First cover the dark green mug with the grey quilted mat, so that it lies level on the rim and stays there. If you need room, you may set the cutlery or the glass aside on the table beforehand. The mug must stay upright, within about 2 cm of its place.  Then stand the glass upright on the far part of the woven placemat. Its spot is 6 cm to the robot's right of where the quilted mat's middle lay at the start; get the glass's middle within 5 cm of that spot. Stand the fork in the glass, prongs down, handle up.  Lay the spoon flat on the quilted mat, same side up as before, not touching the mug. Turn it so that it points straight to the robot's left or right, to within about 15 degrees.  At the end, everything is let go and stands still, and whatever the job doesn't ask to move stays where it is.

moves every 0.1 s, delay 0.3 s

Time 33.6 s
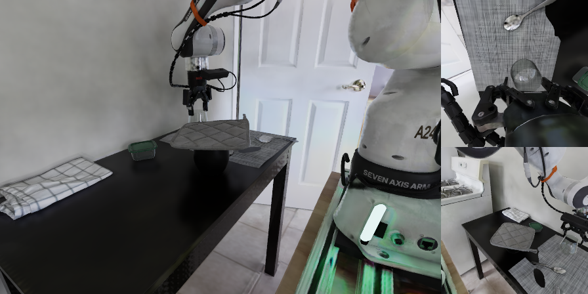C522 R480561488501600500444500417084e542446398

hold
hold
hold
hold
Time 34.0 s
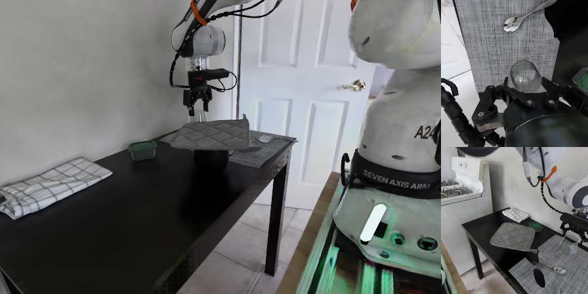C522 R480562487501600500444500417084e542446398

R498500501
hold
R498500501
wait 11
R500487501
R500474501
R518461497500496500500
R537454491499493500500
R564466482498488500500
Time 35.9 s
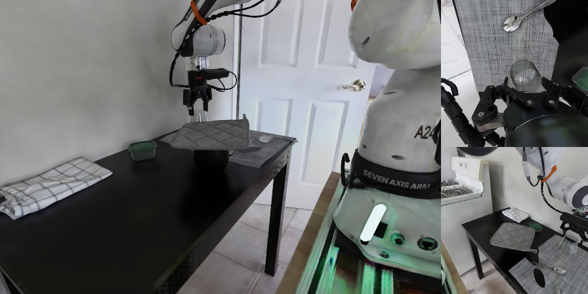C522 R480560487500600500444500417084e543445397

R584481475497485501500
R595494470497483501500
R596501469499482502500
R593505468500481502500
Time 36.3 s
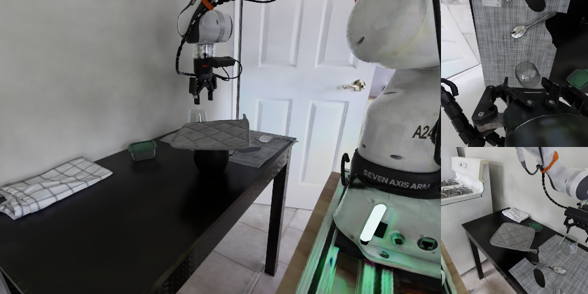C522 R489550488499600502448501414084e548438393

R590505468500480503500
R586511469501480503460
R584516471501480503460
R580526473502480503460
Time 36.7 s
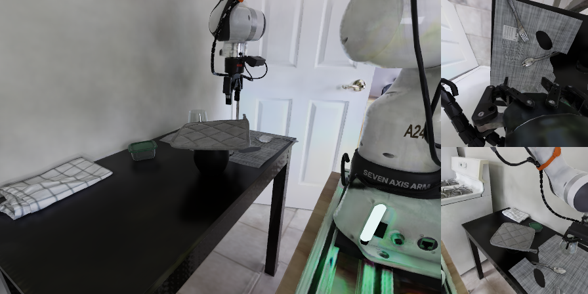C522 R518550484498600500462499407084e560428387

R576535475502480503460
R566540479502481503467
R558543482502482502477
R545540488502485502486
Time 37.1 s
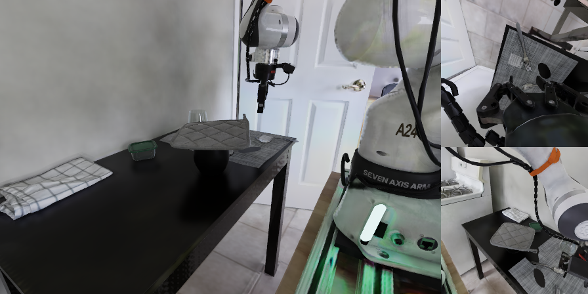C522 R544556477495600499480498402058e569423383

R536538493501487502495
R525530497501489502500
R517522500501491501500
R509514502501494501500
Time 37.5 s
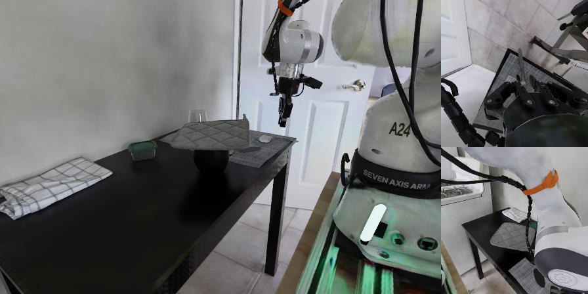C522 R562567472493600500493499400029e575424384

R503508503501496501500
R500505503501496501500
R500503503501497501500
R500503503500497501500
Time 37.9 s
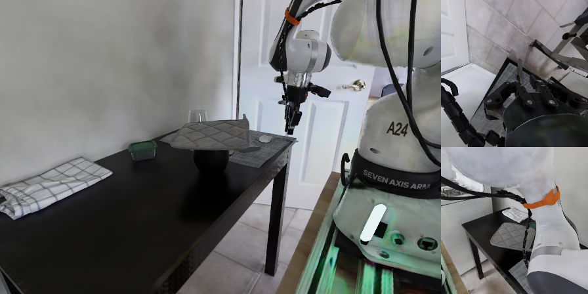C522 R569574470492600499500499400029e578427388

R500504503
R500504503
R500503503
R500502504
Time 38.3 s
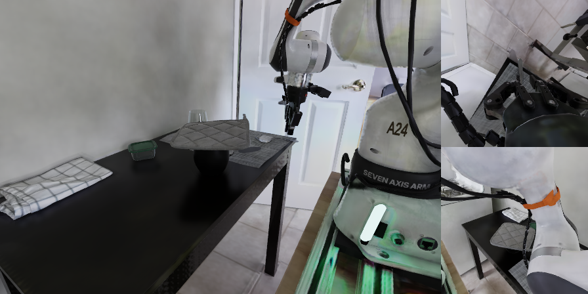C522 R569574470492600500501500400029e578427388

R499501504
R499500503
R499500502
hold
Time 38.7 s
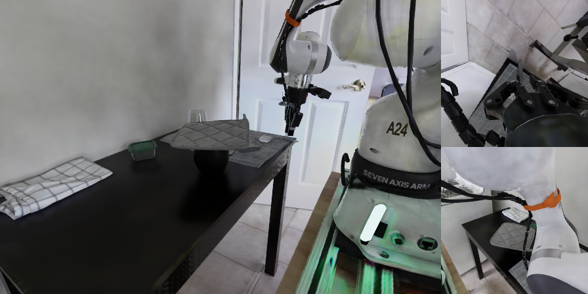C522 R569575470492600499503500400029e578427388

hold
hold
hold
R502507499500497500500
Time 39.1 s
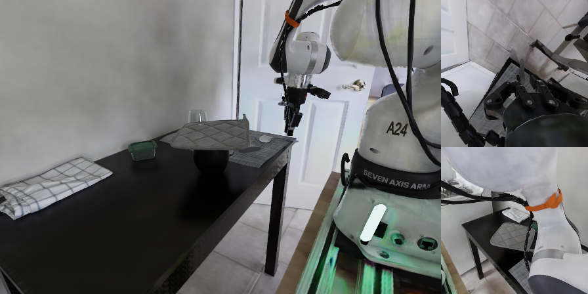C522 R569575471491600500503500400029e578428389

R504516500500495500500
R504521501500495500500
R503523502501496499500
R502517503
R501510503
R502503503
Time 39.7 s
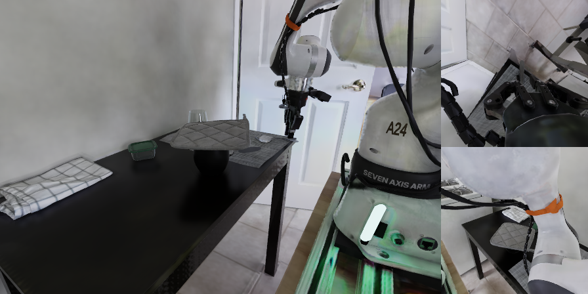C522 R569578470491600499506499400029e579429391

R502500503
R502499502
hold
hold
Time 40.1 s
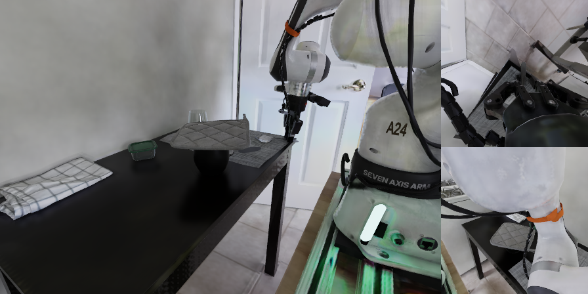C522 R569582471491600499508500400029e579431393

hold
hold
hold
hold
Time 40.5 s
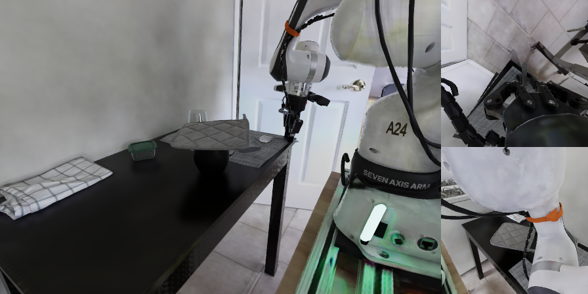C522 R569582472492600500509501400029e579431393

hold
hold
hold
hold
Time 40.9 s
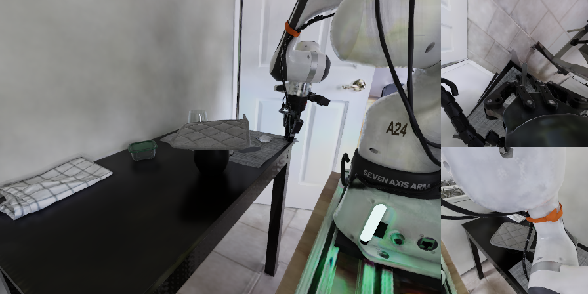C522 R570582472492600500509501400029e579431393

hold
hold
R500500499500500500471
R500500499500500500471
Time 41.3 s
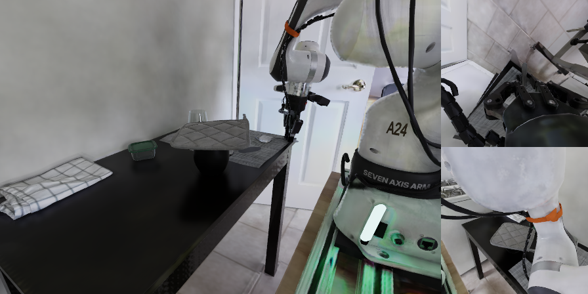C522 R570582472492600500509500400029e579431393

R500500499500500500474
R500500499500500500483
R500500499500500500489
R500500499500500500489
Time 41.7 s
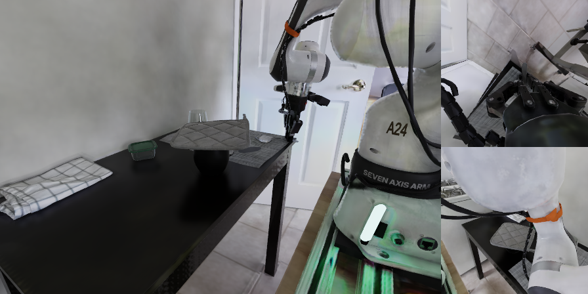C522 R570582472492600500509500400014e579431393

R500500499500500500489
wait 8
R498487499503498497490
R497475500506496495490
R491451502512492489490
R485430503516488484490
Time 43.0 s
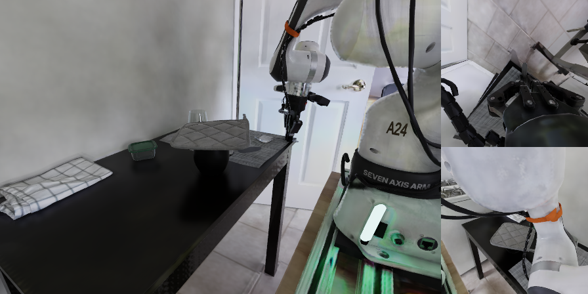C522 R570582472492600500509501400012e578431393

R472418504519486480490
R462415503520486479490
R450423504520486478490
R444433506519487478490
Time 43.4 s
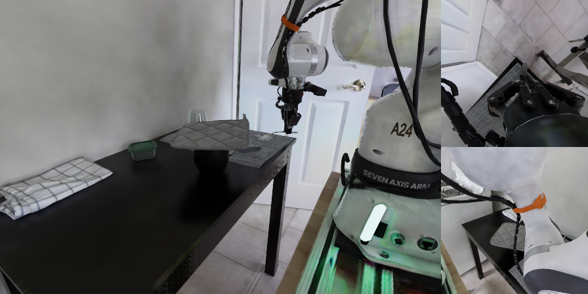C522 R568571474504599512519511402012e574426386

R442441509517488476490
R442445515516490474490
R441444523516491472490
R439443528517491471490
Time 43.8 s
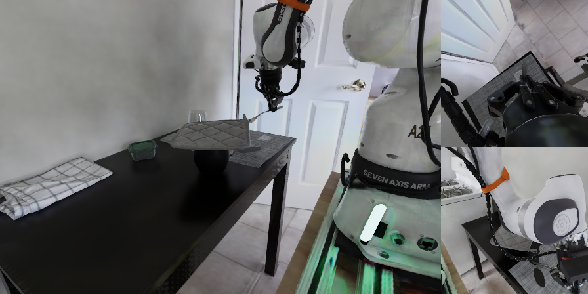C522 R550550475521591535540524412012e565417371

R436442530517491470490
R434444531516492470490
R431450532516494469490
R428456533515495468490
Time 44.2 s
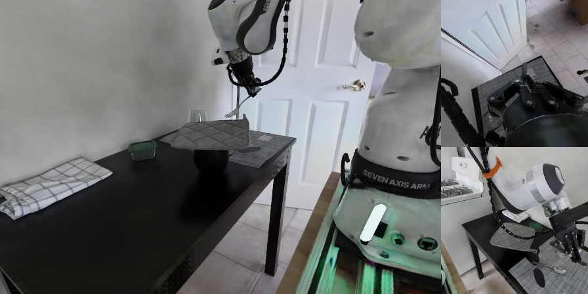C522 R530535477538576553558525423011e559416366

R428468533514496469490
R428479532512497469490
R437490530510499473490
R445497528508501476490
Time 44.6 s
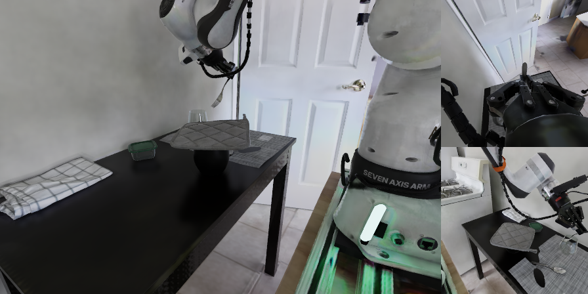C522 R509520482551552569572518433011e547420367

R459500524506502481490
R470500521505503485490
R483497516503503490490
R492494512502504494490
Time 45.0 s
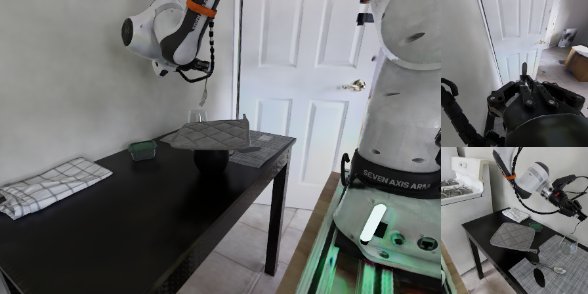C522 R490517487557531577579506439011e532431373

R498491509501504496490
R501490507500504496490
R502491505500504496490
R502492504500504497490
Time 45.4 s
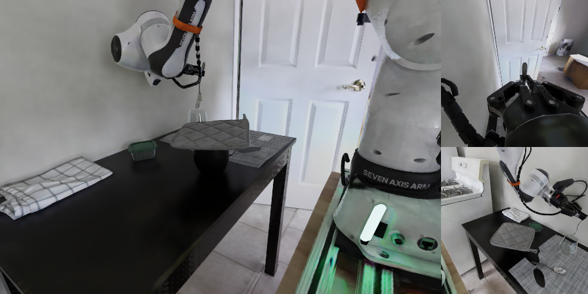C522 R484519490558524578580502440011e525438376

R501496503500503498490
hold
hold
R501502499
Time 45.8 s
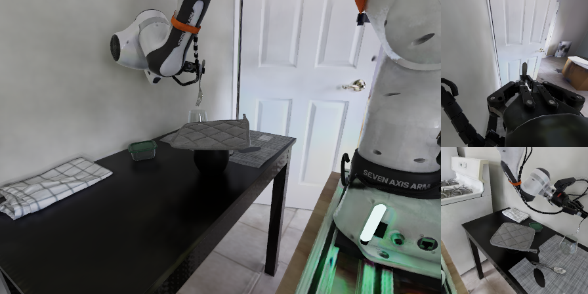C522 R484517491560522577579501438011e524439376

R501501498
R501501498
R501500498
hold
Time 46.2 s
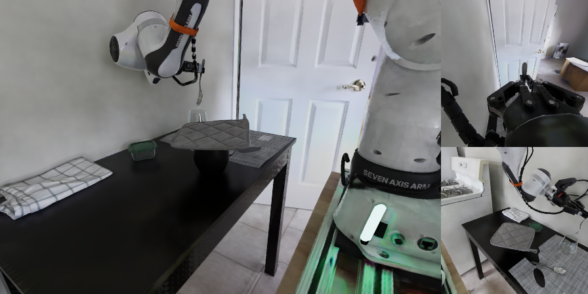C522 R484517492561521576578500437011e523441377

hold
hold
hold
hold
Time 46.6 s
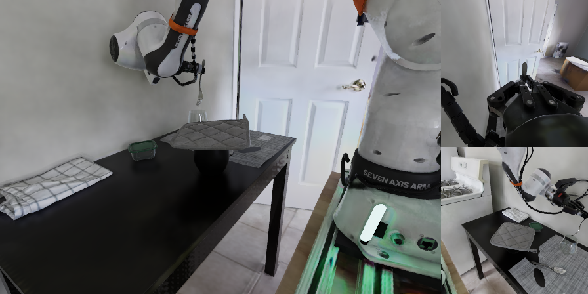C522 R484517492562521576578500437011e523441377

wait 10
R501512499
R501524499
R500536499
R499547501
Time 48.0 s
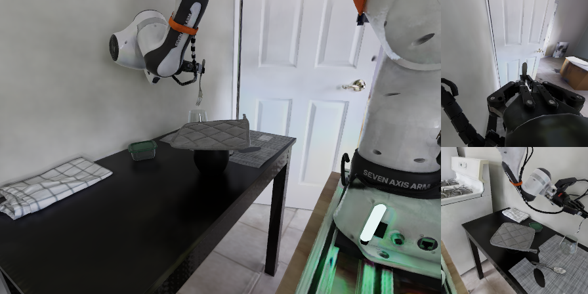C522 R484517492562522576578500437011e523441377

R497551504
R495552506
R493545508
R492539509502499502490
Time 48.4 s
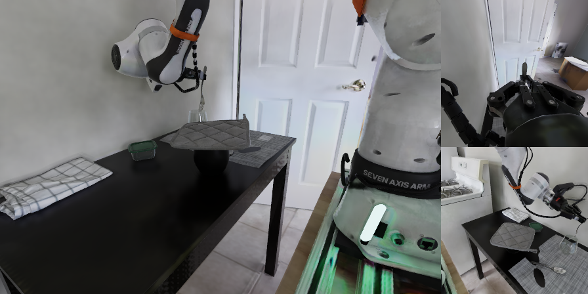C522 R486525490562522575577498436011e522443378

R491530511502499502490
R490524511502499502490
R490521512502498502490
R490519511502498502490
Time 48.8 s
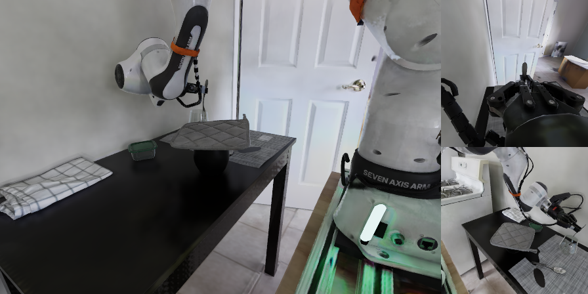C522 R487536488563522575577497436011e519448380

R491519511503498502490
R491519511503499502490
R491520512503498502490
R491520512503498502490
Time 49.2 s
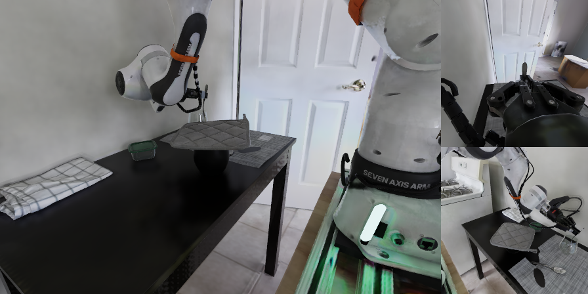C522 R487541488563522575577496436011e518450381

R491516512503498502490
R491512512503498502490
R491509512503498502490
R491507512502498502490
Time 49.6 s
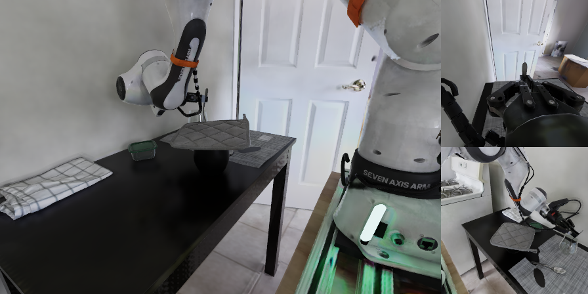C522 R487544488563522574577497436011e517452381

R491507512502498502490
R493506511502498502490
R495504508
R497502505
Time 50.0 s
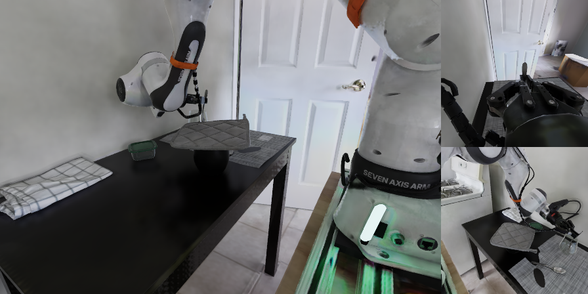C522 R486546489563522575577498436011e517454382

R498500502
R498498500
R499498499
R500498498
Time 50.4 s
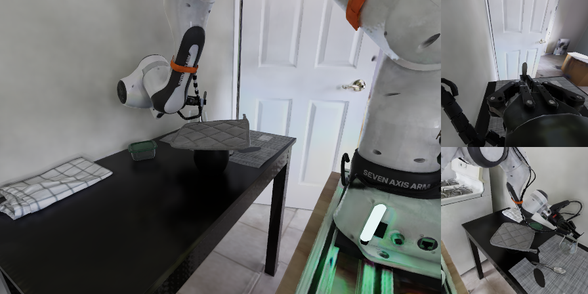C522 R485547492562522576578500437011e516456383

R500498498
R501498498
R501498498
R502499499
R502499499
R502499499
R501499498
R501499498
R501499498
R501499498
R502499498
R502499498
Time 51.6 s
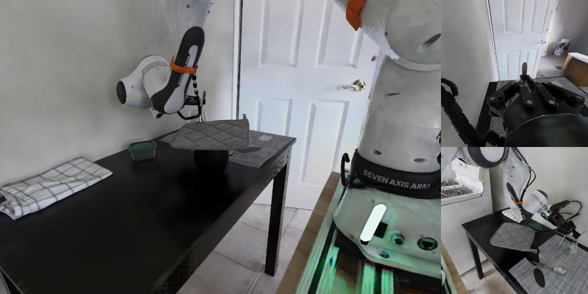C522 R484547492561522576578500437011e516456382

R501499499
hold
hold
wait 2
R500501500500500500527
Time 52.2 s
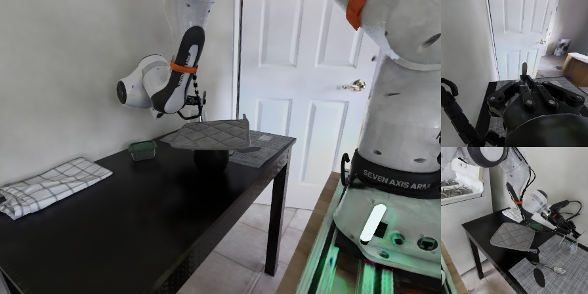C522 R485547491561522576578500437011e516456382

R500501500500500500527
R500501500500500500526
R500501500500500500517
R500500500500500500508
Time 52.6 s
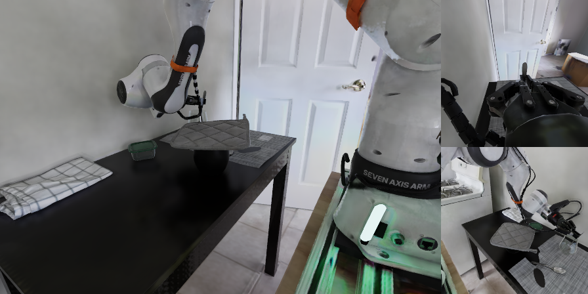C522 R485547491561522576578500437016e516456382

hold
hold
hold
hold
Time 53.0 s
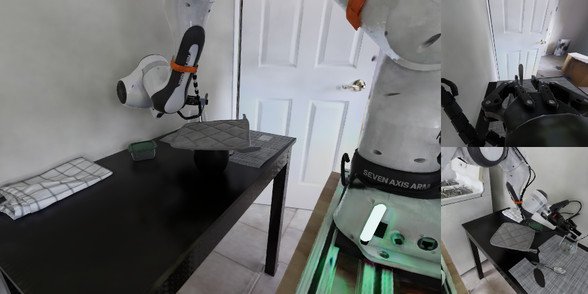C522 R485547491561522576578500437038e516455382

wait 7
R492494491
R484488481
R488480466492500502500
R496473452484500504500
R520474451473498507500
R539477456465495509500
R552490463461493512492
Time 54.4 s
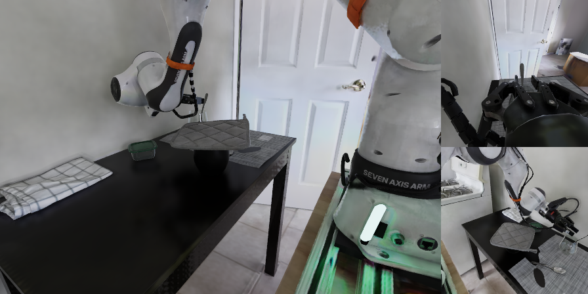C522 R480545487560525576579499439038e517452380

R557501467460491514492
R552518468460489515494
R544531468461487515500
R535542469463485516500
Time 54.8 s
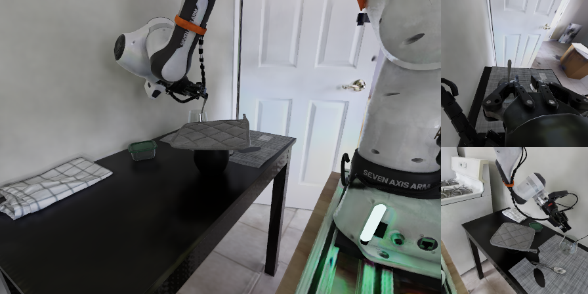C522 R488540476553553566582487444032e530435376

R529549472464484517500
R525551476466484518500
R522550480467483519500
R518545484472484518500
